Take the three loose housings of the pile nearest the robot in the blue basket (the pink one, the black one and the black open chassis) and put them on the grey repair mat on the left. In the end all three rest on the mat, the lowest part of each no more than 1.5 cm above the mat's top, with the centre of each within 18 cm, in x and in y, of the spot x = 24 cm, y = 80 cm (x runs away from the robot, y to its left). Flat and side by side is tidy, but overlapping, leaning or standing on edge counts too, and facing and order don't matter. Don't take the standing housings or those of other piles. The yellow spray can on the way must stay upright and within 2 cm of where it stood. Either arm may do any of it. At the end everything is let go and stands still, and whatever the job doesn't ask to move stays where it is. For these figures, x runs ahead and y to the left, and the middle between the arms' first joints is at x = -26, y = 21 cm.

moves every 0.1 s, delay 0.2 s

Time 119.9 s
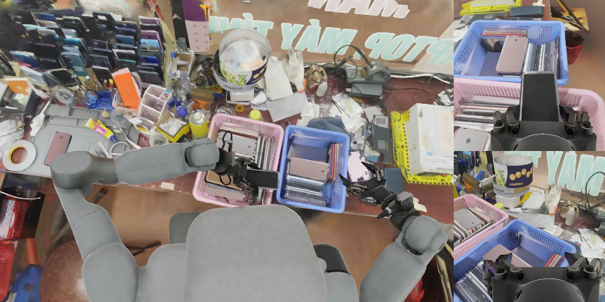C573 R603776319465558574588492547090e581758193 L527795314566575495490502400067e397718295

L467498505500492500490e472486481
L467498505499492500490e474484482
L466499505500492500490
L465499506500491500490
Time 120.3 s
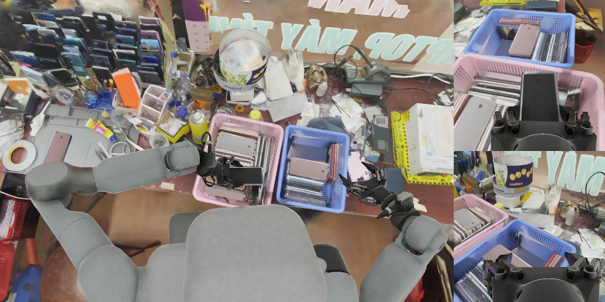C573 R603776319465558574588492547090e581758193 L513795316566575503502502400067e385714286

L467499505500492500490
L468499505500492500490
L466499505500491500490
L467499506500491500490
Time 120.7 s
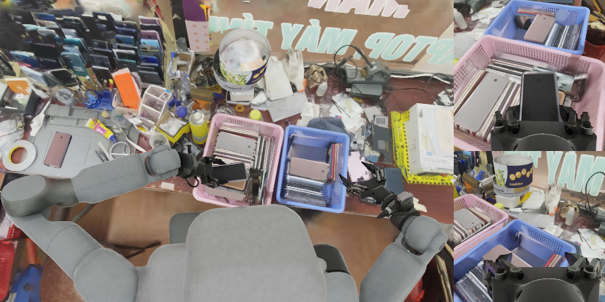C573 R603776319465558574588492547090e581758193 L497794319565575512515502401067e375709274

L467498506500491500490
L466498506500490500490
L467500506500490500490
L467500506499490499490
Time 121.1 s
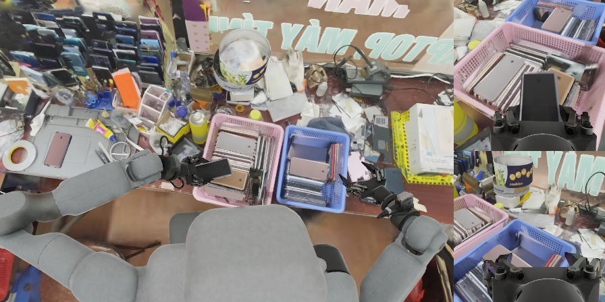C573 R603776319465558574588492547090e581758193 L482794321562575521529503404067e368706263

L466501507499490500490
L465502507500490500490
L467501506500491500490
L465503507500490500490
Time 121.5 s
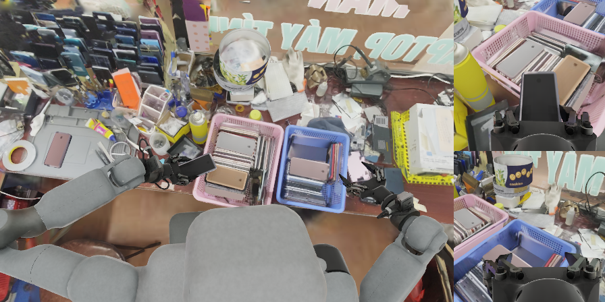C573 R603776319465558574588492547090e581758193 L470794323560575528541502409067e363703253

L467503508500490500490
L464505507500490501490
L463505508500489501490
L464506508500489500490
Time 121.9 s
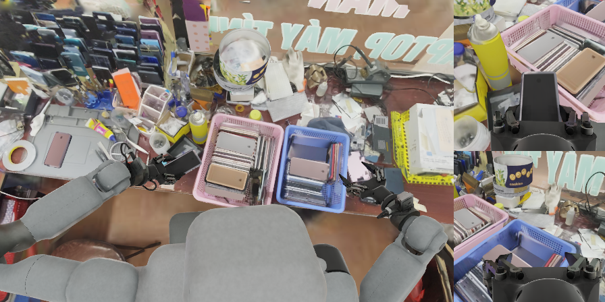C573 R603776319465558574588492547090e581758193 L455795325555575537554502416067e360699242

L464507508500490500490
L462508508500490501490
L463508507500490501490
L464508506499490500490
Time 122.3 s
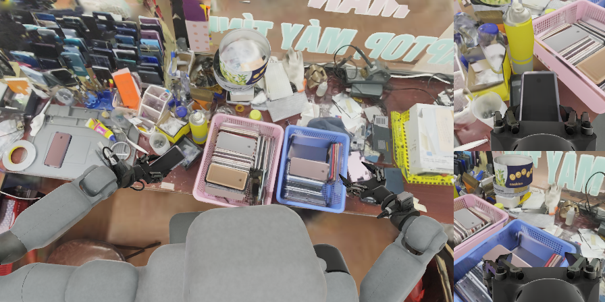C573 R603776319465558574588492547090e581758193 L441797329549574546566502425067e359696235

L463509507499490500490
L463509507500490501490
L463509506500490501490
L462509506499491501490
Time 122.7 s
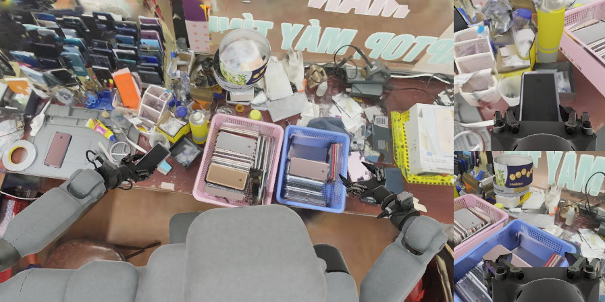C573 R603776319465558574588492547090e581758193 L427799331542574552576502435067e359694230

L462509507499491501490
L463509507500491500490
L462509506500491501490
L461509505499491501490
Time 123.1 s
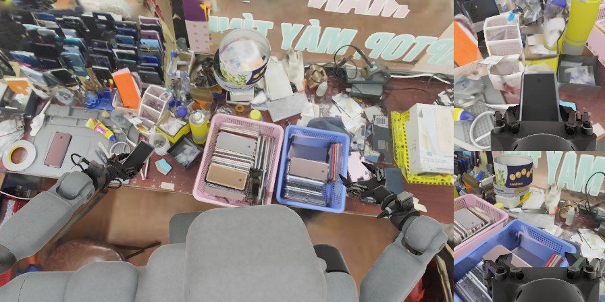C573 R603776319465558574588492547090e581758193 L415801333536574556583502444067e359693228

L462508506499491500490
L461509506499491501490
L463509506500492501490
L463509506500493501490
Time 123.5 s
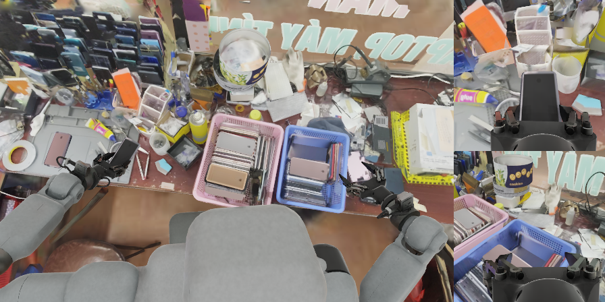C573 R603776319465558574588492547090e581758193 L399804336528575560590501456067e359692227

L461509505499492501490
L463508506499493500490
L464508506500494500490
L462509506500493501490
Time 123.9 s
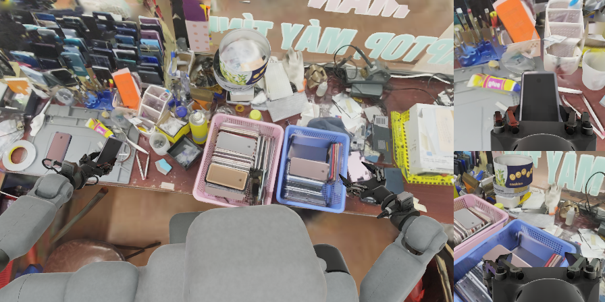C573 R603776319465558574588492547090e581758193 L387807338522575563594502465067e359692227

L463510505499493501490
L465510506499495500490
L464511506500495500490e501511504
L463512505500494501490e501512503
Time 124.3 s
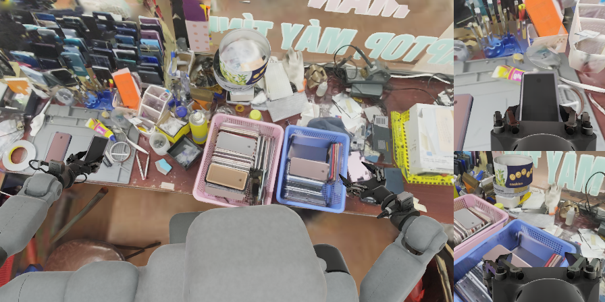C573 R603776319465558574588492547090e581758193 L372810341517575565596501474067e359694229

L466516505500496501490
L469519506
L470519505
L477513502
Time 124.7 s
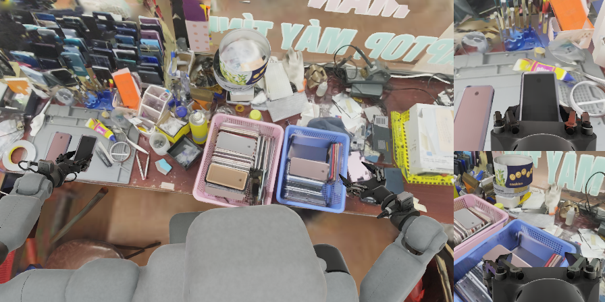C573 R603776319465558574588492547090e581758193 L359816343513574566598502478067e359699232

L485514500
L490516500
L492517499
L492513498
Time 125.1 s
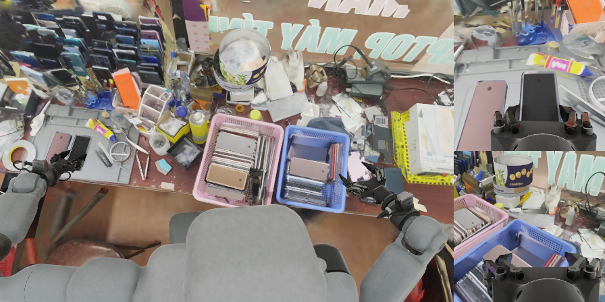C573 R603776319465558574588492547090e581758193 L353821345513574566598502479067e360703236

L494508498
L496507498
L498508499
L499509498
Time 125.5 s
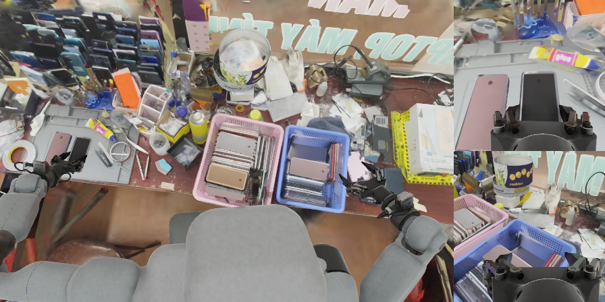C573 R603776319465558574588492547090e581758193 L351825345512574566598502479067e361705238

L499508498
L498506498
L498506498
L498506498
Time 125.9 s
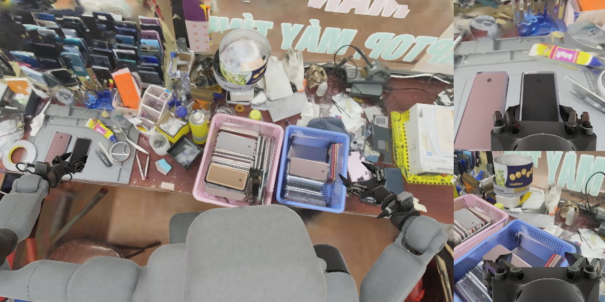C573 R603776319465558574588492547090e581758193 L351827344512574566598502479067e361707239

L499505498499499500514
L499503498499499500510
L499501499499500500507
hold
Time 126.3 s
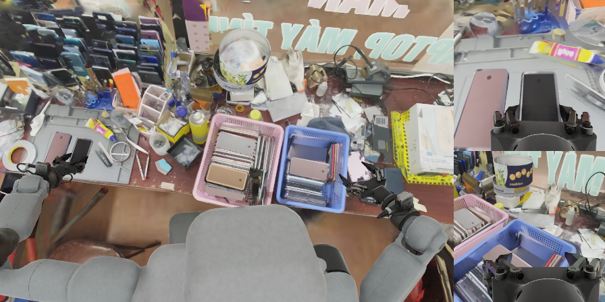C573 R603776319465558574588492547090e581758193 L351829344512575565598502480074e361708240

Le500504497
Le500504497
hold
L500502498
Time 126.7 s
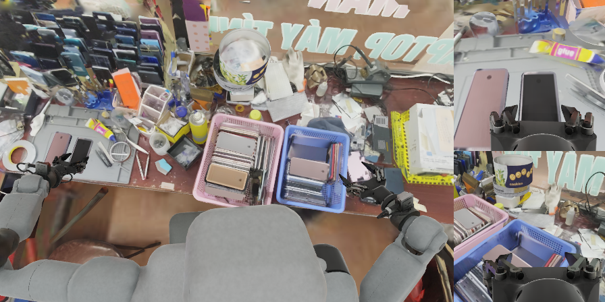C573 R603776319465558574588492547090e581758193 L351828344512575565598502480075e362708239

L500502499
L499502499
hold
L499501499
hold
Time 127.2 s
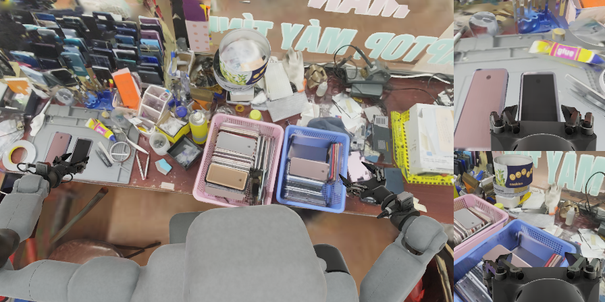C573 R603776319465558574588492547090e581758193 L351829344512575565598502480075e362708239

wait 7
L499491499
L499482499
L497467492
L497459484
L495456474
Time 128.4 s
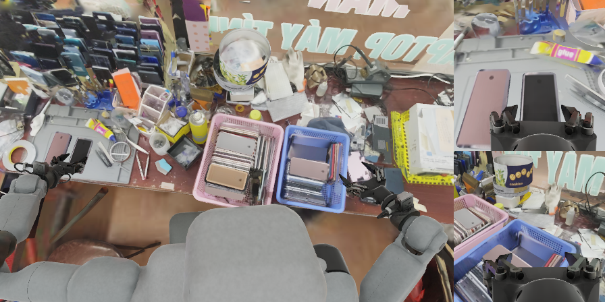C573 R603776319465558574588492547090e581758193 L351823342512576564598502479075e360703234

L496457469
L498463472
L499469477
L503483489
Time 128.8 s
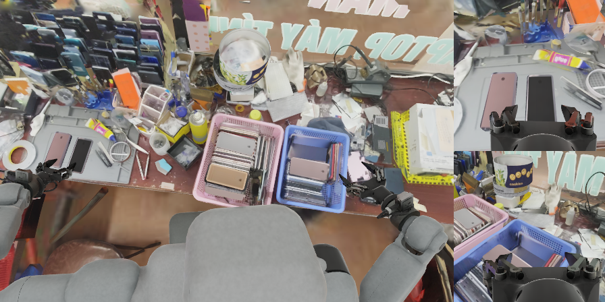C573 R603776319465558574588492547090e581758193 L347806330511576564598503480075e359691223

L502494497
L504499502
L502499501
L502499501
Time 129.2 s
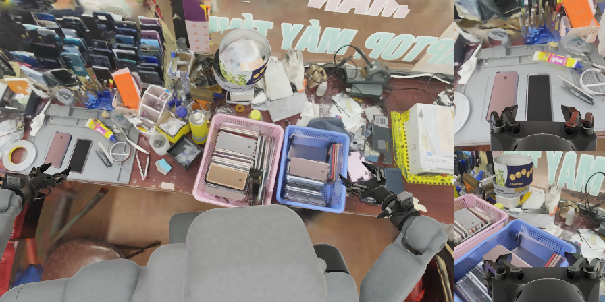C573 R603776319465558574588492547090e581758193 L347802327512576564598502480075e359685218

L501499501
L501499501
L501499501
L501499501
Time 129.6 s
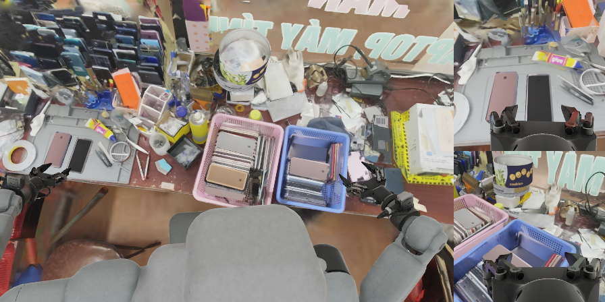C573 R603776319465558574588492547090e581758193 L347802327512576564598502480075e359685218

L501499501
hold
hold
hold
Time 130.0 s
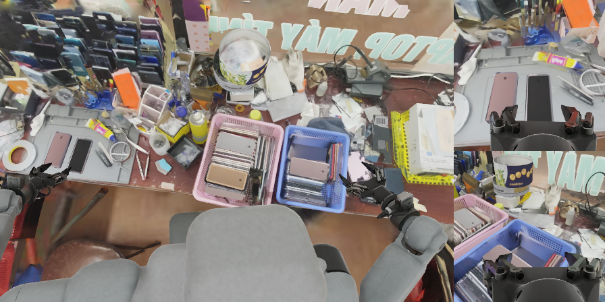C573 R603776319465558574588492547090e581758193 L347802327512575565598502480075e359685218

hold
hold
hold
hold
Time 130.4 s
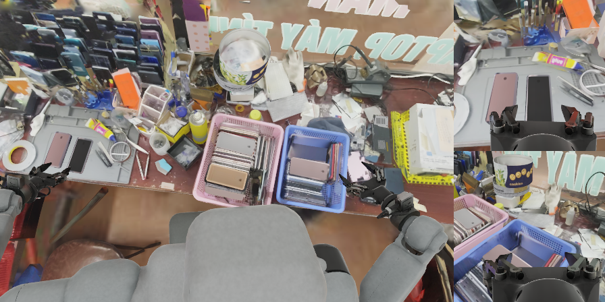C573 R603776319465558574588492547090e581758193 L347802327512575565598502480075e359685218

done
